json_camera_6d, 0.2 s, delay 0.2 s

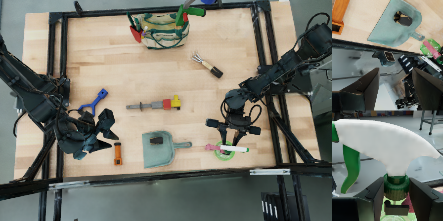R 225 131 868, -17 99 3, -98 -17 5, 26. L -179 104 802, 67 36 65, 66 -69 -30, 34. Camera 986, -1 -22 -98
{"right": {"position": [0.225, 0.131, 0.868], "rotation": [-0.056, 0.022, -0.998, -0.985, -0.167, 0.052], "gripper": 0.026}, "left": {"position": [-0.179, 0.104, 0.802], "rotation": [-0.339, -0.630, 0.699, 0.663, -0.687, -0.297], "gripper": 0.034}}

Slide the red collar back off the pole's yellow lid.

{"right": {"position": [0.225, 0.131, 0.870], "rotation": [-0.057, 0.031, -0.998, -0.983, -0.177, 0.051], "gripper": 0.046}, "left": {"position": [-0.179, 0.104, 0.802], "rotation": [-0.339, -0.630, 0.699, 0.663, -0.687, -0.297], "gripper": 0.035}}
